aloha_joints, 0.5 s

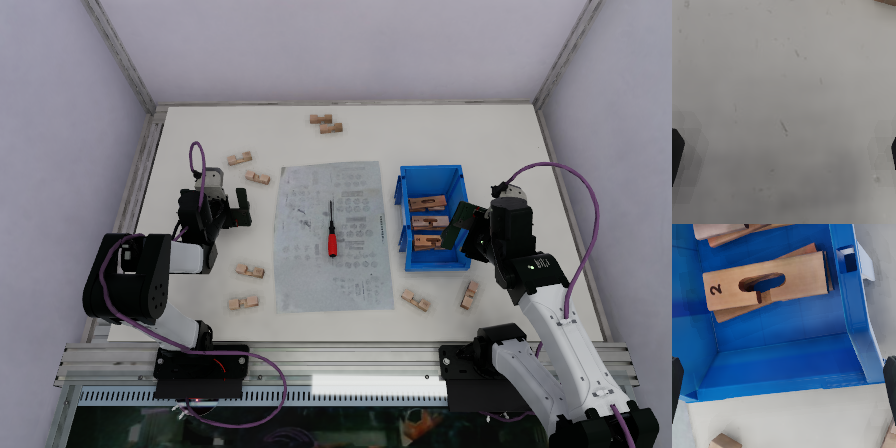R joints 10 43 35 -34 2 25, 234 -258 139, 75 9 -66, -15 -94 -30, 87. L joints -2 90 22 46 3 -1, 379 286 47, 92 -6 -38, -5 -100 4, 87. Camera -173 1 948, 48 2 -88, 1 -100 -2
[-0.029, 1.576, 0.383, 0.802, 0.045, -0.021, 1.00, 0.173, 0.755, 0.617, -0.592, 0.042, 0.443, 1.00]

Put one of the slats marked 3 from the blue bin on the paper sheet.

[-0.029, 1.576, 0.383, 0.802, 0.045, -0.021, 1.00, -0.011, 1.208, 1.063, -0.843, -0.544, -0.520, 1.00]
